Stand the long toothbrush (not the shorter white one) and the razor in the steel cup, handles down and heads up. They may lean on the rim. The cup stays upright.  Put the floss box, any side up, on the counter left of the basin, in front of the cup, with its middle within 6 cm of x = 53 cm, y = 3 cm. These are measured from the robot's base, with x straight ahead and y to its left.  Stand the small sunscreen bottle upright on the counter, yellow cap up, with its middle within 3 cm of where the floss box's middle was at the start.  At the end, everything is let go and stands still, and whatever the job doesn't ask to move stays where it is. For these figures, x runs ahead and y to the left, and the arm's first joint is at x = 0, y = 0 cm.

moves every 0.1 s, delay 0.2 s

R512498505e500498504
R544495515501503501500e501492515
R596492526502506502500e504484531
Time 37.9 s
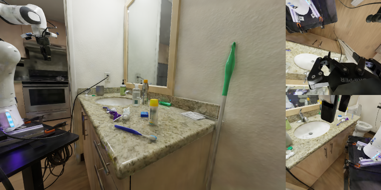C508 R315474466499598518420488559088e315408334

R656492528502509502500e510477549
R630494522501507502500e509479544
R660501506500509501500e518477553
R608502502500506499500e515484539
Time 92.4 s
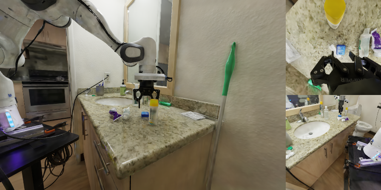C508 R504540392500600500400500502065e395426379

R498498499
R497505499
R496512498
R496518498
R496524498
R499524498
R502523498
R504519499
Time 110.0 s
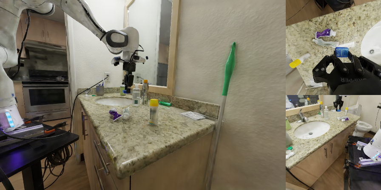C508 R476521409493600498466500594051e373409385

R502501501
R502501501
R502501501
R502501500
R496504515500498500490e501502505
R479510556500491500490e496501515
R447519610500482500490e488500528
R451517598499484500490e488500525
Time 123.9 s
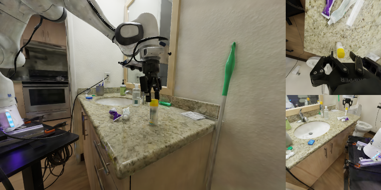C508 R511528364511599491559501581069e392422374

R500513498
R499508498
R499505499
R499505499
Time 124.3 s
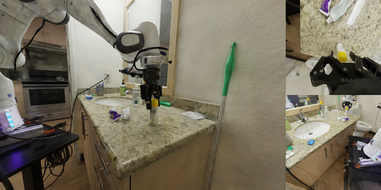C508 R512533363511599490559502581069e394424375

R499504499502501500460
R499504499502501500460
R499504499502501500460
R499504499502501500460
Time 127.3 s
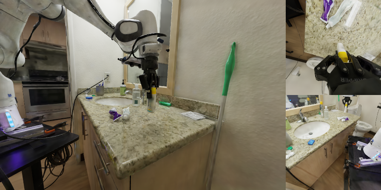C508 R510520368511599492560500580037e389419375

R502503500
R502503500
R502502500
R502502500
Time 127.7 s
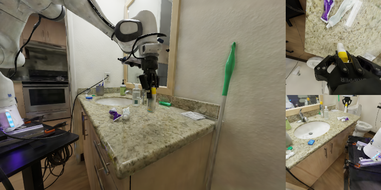C508 R510521368511599492559501580037e389419375

R502501500
R503500500
R503499500
R503499500
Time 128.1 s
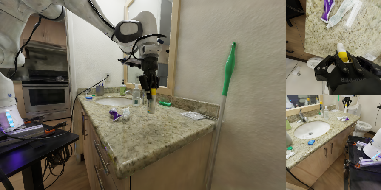C508 R510521368510599492559501580037e389419376

R498500514
R493501529
R491502535
R486502541
R482503543
R482502537
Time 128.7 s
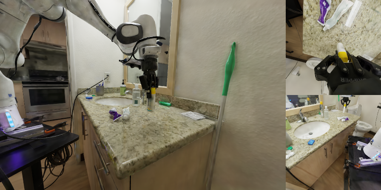C508 R509522377511599491559501580037e389419378

R481508535
R480514533
R483521522
R486525512
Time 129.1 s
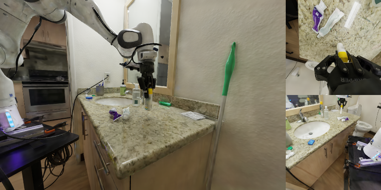C508 R507524388510599491560502580037e388419382

R490522504
R493519500
R495513499
R496509500
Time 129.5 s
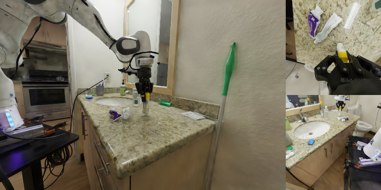C508 R504531392510599491559502580037e388420383

R497505500
R497504500
R496502500501499499530
R496502499501499499530
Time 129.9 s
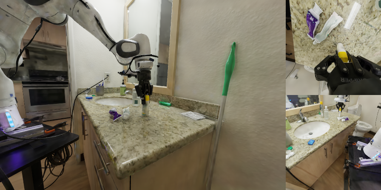C508 R504533392510599491559502580037e389420383

R496502500501500499530
R496502500501500499522
R495502499501500499513
R495501499
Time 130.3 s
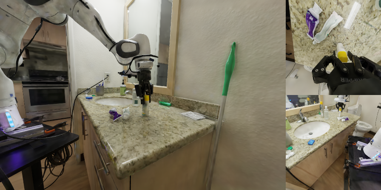C508 R504533392511599491559501581064e389420383

R496499500
R496497500
R497496501
R498497501
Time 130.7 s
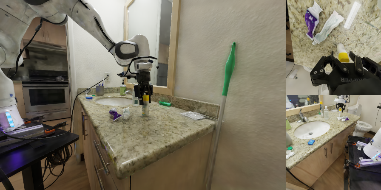C508 R503534391511599491559500581067e389420383

hold
hold
hold
R499486501
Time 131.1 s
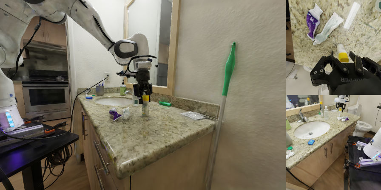C508 R503533392511599492559500581067e388419383

R498471502
R496456503
R492448504
R489441503
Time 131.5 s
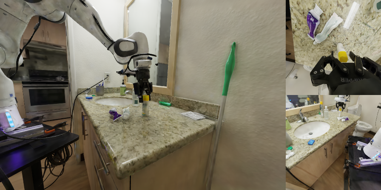C508 R503528392513599492559499581067e386417382

R488438501
R487436499
R487434498
R490454499
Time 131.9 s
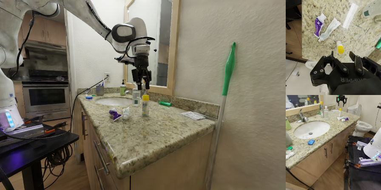C508 R500510392513599492560499580067e378411380

R494473501
R498491502500499503500
R500501502499498503500
R501503503499498503500
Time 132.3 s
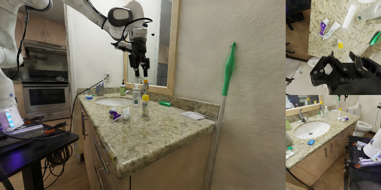C508 R497498391513599492560498580067e373408379

R502503503500498503500
R503502503
R505501502
R505500501
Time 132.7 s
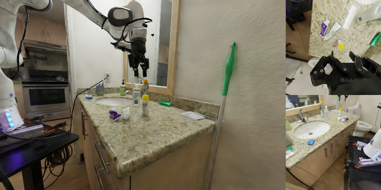C508 R497499391511599492560500580067e373408379

R504500501
R502499501
hold
hold
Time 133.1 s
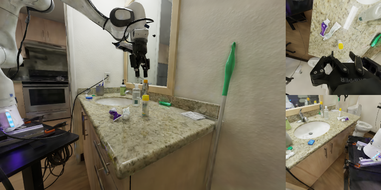C508 R498499391511599491559501581067e375409380

hold
hold
hold
hold
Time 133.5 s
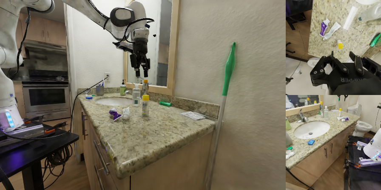C508 R498499392511599492559500581067e375409380

hold
hold
hold
hold
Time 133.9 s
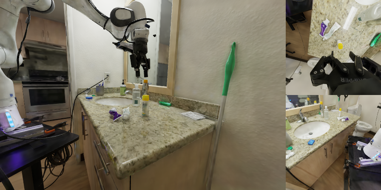C508 R498499392511599492559500581067e375409380

hold
hold
hold
hold
